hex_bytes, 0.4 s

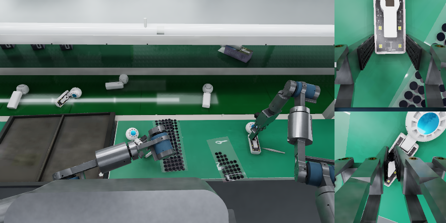R 449 881 616, -5 100 8, 88 0 48, 9. L -81 921 543, -16 93 32, 76 -9 64, 45. Camera 940, 1 75 66, 100 -2 0

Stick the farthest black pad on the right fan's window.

7EE8688328008027FEF26800800800800800800A48
